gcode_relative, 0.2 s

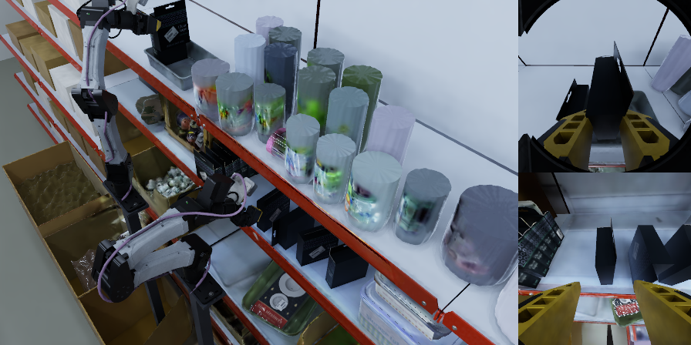R 225 -214 147, 86 5 -51, 5 -100 -1, 67. L 288 360 517, 95 -1 -32, 0 -100 4, 31. Camera -344 -961 1118, 47 58 -67, 77 -63 0

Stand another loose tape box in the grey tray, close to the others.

T1 G91 G1 X8.8 Y1.2 Z-11.0 A-0.2 B0.4 C0.3 S67.5
T2 G91 G1 X2.9 Y5.8 Z0.0 A0.9 B-2.5 C0.3 S0.0
